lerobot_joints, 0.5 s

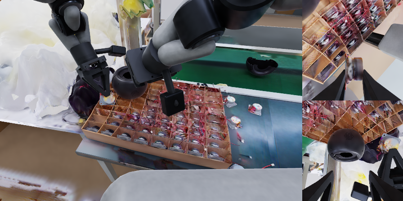R joints -104 47 -80 -133 -41 -21 -49, 366 80 233, 52 32 -79, -48 88 5, 49. L joints -117 38 -117 -80 71 46 -82, 376 193 170, -41 -37 -84, -65 -53 55, 22. Torso joints 480. Base. Camera 62 60 459, 70 0 -72, -1 -100 -1
{"right_j1.pos": -103.8, "right_j2.pos": 47.2, "right_j3.pos": -79.8, "right_j4.pos": -133.4, "right_j5.pos": -41.2, "right_j6.pos": -20.6, "right_j7.pos": -48.9, "right_grip.pos": 55, "left_j1.pos": -117.0, "left_j2.pos": 37.9, "left_j3.pos": -117.3, "left_j4.pos": -79.6, "left_j5.pos": 71.3, "left_j6.pos": 45.5, "left_j7.pos": -81.7, "left_grip.pos": 24, "t1.pos": 480.0, "forward.pos": 0.0, "left.pos": 0.0, "turn_left.pos": 0.0}

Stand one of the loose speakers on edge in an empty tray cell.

{"right_j1.pos": -103.8, "right_j2.pos": 47.2, "right_j3.pos": -79.8, "right_j4.pos": -133.4, "right_j5.pos": -41.2, "right_j6.pos": -20.6, "right_j7.pos": -48.9, "right_grip.pos": 56, "left_j1.pos": -112.6, "left_j2.pos": 41.1, "left_j3.pos": -116.1, "left_j4.pos": -78.3, "left_j5.pos": 63.1, "left_j6.pos": 25.9, "left_j7.pos": -76.6, "left_grip.pos": 11, "t1.pos": 480.0, "forward.pos": -0.3, "left.pos": -0.2, "turn_left.pos": 0.0}
